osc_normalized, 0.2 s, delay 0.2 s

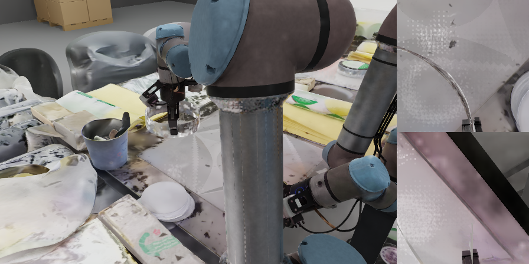R 229 93 43, 68 17 -71, -62 64 -45, 2. L 572 105 164, 0 1 -100, -71 71 0, 4. Camera -55 676 669, 58 -63 -52, -73 -68 1

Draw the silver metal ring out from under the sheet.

[0.002, 0.000, -0.001, 0.000, 0.000, 0.000, 1.00, -0.001, 0.010, 0.001, 0.000, 0.000, 0.000, 1.00]
